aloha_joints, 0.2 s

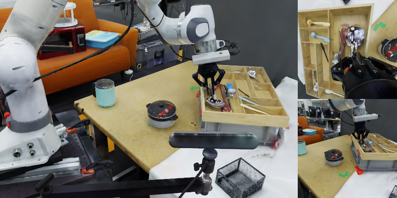R joints -6 35 6 -100 -27 137 -42, 684 -46 153, 8 -25 -97, -85 49 -20, 18. Camera 10 -830 710, 38 77 -51, 90 -44 0
[-0.106, 0.619, 0.112, -1.750, -0.464, 2.398, -0.742, 0.20]

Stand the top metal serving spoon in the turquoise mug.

[-0.106, 0.619, 0.112, -1.750, -0.464, 2.398, -0.742, 0.18]
